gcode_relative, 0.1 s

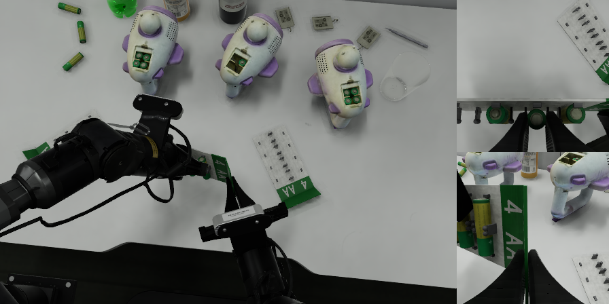R 235 -21 127, 87 38 -31, 40 -92 0, 1. L 263 64 144, 19 -35 -92, -19 -93 32, 12. Camera 101 -30 863, 25 3 -97, 12 -99 0

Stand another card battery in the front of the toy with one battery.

T1 G91 G1 X-0.4 Y0.1 Z0.1 A0.0 B0.0 C0.0 S0.0
T2 G91 G1 X5.6 Y0.3 Z14.9 A0.7 B-2.3 C-0.5 S0.0
